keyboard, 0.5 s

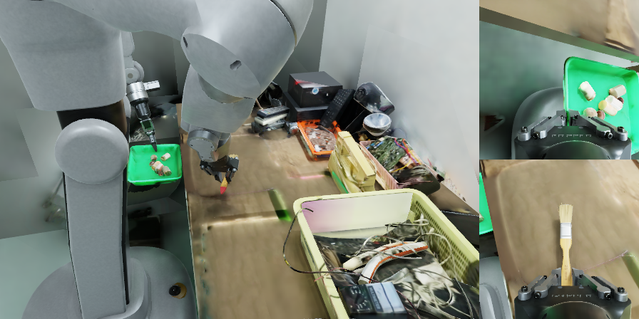R -40 551 763, 9 86 50, 98 0 -18, 17. L -306 662 1112, 32 80 -50, 16 -57 -81, 5. Camera 600, 0 54 84, 100 0 0

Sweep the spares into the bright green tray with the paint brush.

R> x17 L> a10 r60 w1 l1 x5
